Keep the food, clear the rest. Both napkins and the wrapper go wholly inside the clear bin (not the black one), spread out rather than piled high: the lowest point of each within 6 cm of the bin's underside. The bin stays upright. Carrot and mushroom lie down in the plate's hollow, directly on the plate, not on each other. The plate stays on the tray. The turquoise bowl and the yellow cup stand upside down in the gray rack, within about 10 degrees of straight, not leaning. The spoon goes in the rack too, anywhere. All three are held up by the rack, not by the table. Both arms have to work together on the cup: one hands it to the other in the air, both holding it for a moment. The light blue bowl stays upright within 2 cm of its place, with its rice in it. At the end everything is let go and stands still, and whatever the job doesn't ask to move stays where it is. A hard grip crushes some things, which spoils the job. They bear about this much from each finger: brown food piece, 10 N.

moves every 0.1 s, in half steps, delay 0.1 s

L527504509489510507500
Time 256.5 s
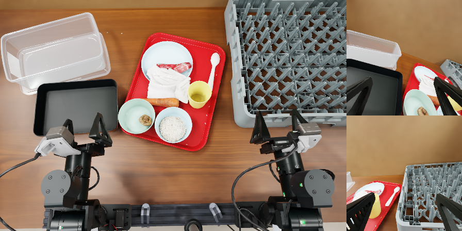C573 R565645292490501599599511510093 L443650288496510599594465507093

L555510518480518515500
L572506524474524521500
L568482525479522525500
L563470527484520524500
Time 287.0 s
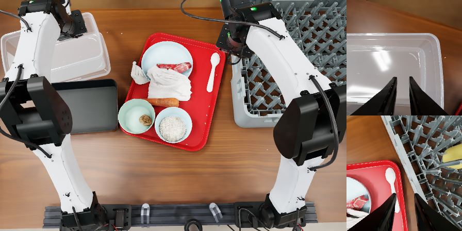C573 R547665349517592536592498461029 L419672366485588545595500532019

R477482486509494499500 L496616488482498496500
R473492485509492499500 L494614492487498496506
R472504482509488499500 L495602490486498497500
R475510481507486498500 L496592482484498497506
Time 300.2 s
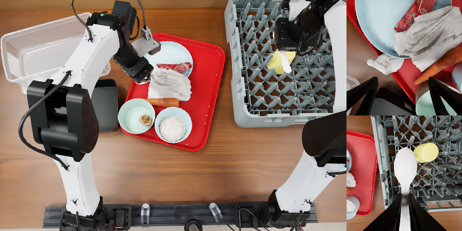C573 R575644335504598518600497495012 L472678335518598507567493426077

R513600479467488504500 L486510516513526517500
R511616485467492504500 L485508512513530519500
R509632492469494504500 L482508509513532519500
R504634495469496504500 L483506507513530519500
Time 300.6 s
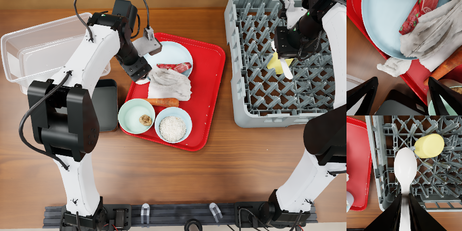C573 R576654333503600509600497501012 L471679339513598513557503418077

R503634491473498504500 L482500509515532520500
R503632491480498502500 L480496510518534523500
R503608486482500503500 L483496507513528519500
R502600482482500503500 L488500498506518515500
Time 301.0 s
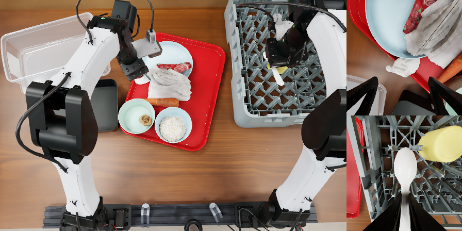C573 R576668334502600504600498502012 L469678341508598520543515411077

R503600486484502503500 L493504496503510509500
R501604484484502503500 L496506494500504506500
R503604480482502503500 L497504495
R503588480482502503500 L499502497
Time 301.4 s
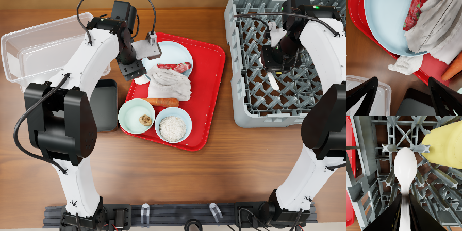C573 R576675335502600505600498503012 L468678341507598521539516409077

R503572478482502503500
R503558480484502503500
R502554482487502502500
R502554482487502502514
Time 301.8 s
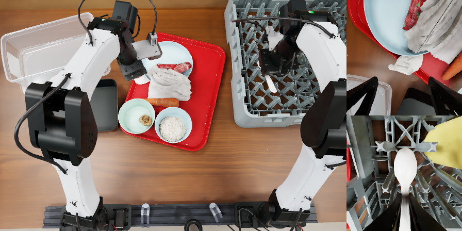C573 R576678334502600504600498502012 L468678341506598521538517409077

R502552482485502501510
R503544484487502502500
R501528490491500501500
R500512494
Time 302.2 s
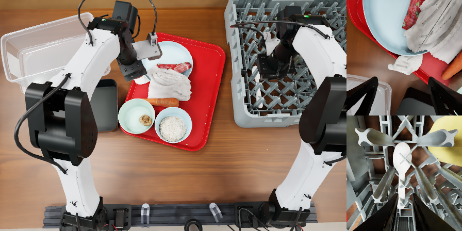C573 R576683332501600499600499502022 L468678341506598520538517409077

R501508496
R501508496
R501508496
R501508496
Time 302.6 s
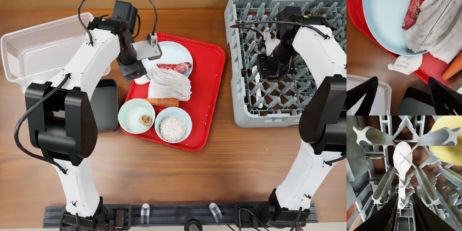C573 R576683332501600498600499502022 L468678341506598520538517409077

R501508496
R503478505
R501450515
R503428528
R502426543515500499500
R502422539520500498500
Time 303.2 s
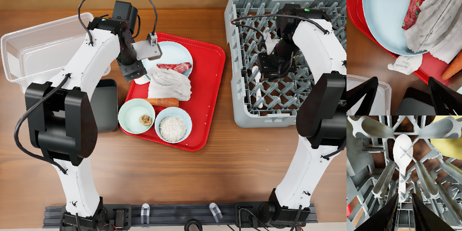C573 R576680333501600492600500502022 L468678341506598520538517409077

R501426523513500498500
R501422522513500498500
R502428526515500499500
R501438522513500498500
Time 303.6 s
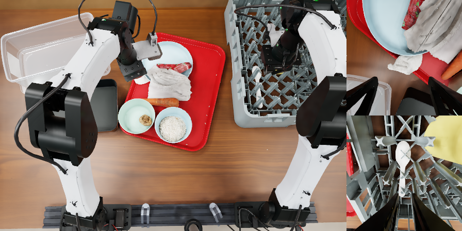C573 R576673333501600493600500502022 L468678341506598520538517409077

R502446520513500500500
R500450519511500499500
R501450517511500499500
R498450518513500498500
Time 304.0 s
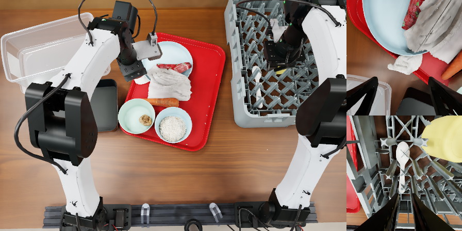C573 R576669334500600493600500502022 L468678341506598520538517409077

R498450518513500498500
R499454516513500498500
R499458516513500498500
R499464515511500499500
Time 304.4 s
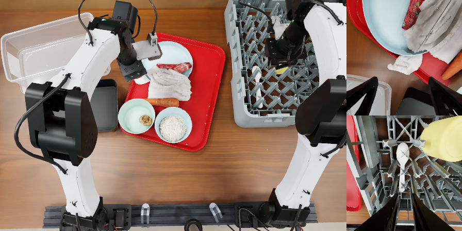C573 R576668334500600493600500502022 L468678341506598520538517409077

R499464515511500499500
R499464516511500499500
R499466515511500499500
R498472512511500499500
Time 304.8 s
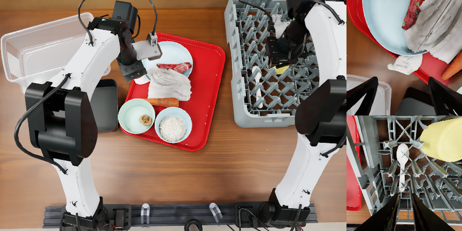C573 R577665335501600495600499502022 L468678341506598520538517409077

R498482506506500500500
R497484501
R499484502
R497486501
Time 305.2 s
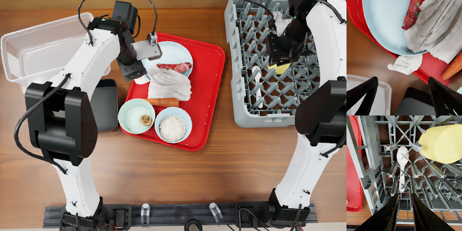C573 R577665335501600496600499502022 L468678341506598520538517409077

R497486501
R497488501
R497488501
R497488501
R500488500
R500490500
R500494500
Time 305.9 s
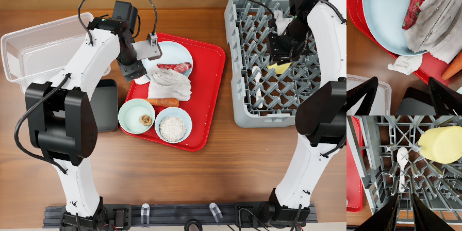C573 R577664336501600498600499502022 L468678341506598520538517409077

hold
hold
hold
L502504501499514508509
L503510503499526516509
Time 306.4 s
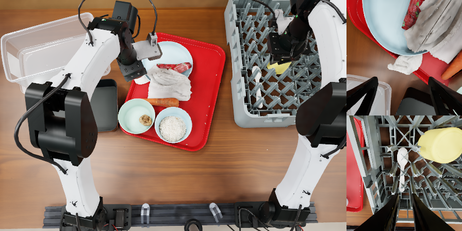C573 R577663336501600498600499502022 L468678340506598520537516409081

L504514506498538525500
L504524508495544528500
L499530504495532521500
L495526503496520513500
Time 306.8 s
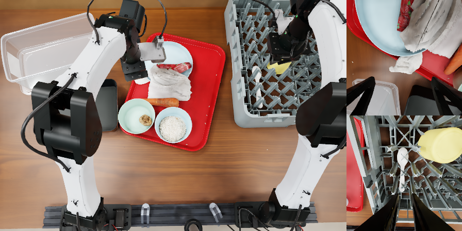C573 R577663336501600498600499502022 L470678341499598519518519404085

L492542499497510508500
L492566497496506505500
L492582491494504504500
L492592480488502504500
